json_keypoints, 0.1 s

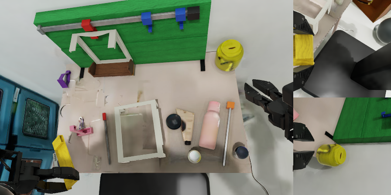R 405 -405 160, 74 34 -58, 42 -91 0, 22. L 88 192 159, -9 -52 -85, -53 75 -40, 66. Camera 150 -205 829, 32 21 -93, 3 -98 -21
{"right": {"points": [316.9, -445.3, 230.1, 396.7, -385.6, 160.1, 414.1, -423.7, 160.0]}, "left": {"points": [99.4, 254.9, 260.9, 65.4, 224.4, 141.9, 111.0, 160.5, 176.0]}}

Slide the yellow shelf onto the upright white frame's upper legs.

{"right": {"points": [312.3, -427.9, 235.9, 393.0, -368.3, 166.6, 410.8, -407.0, 167.2]}, "left": {"points": [100.2, 270.2, 291.3, 83.8, 197.8, 194.4, 110.5, 171.7, 219.8]}}
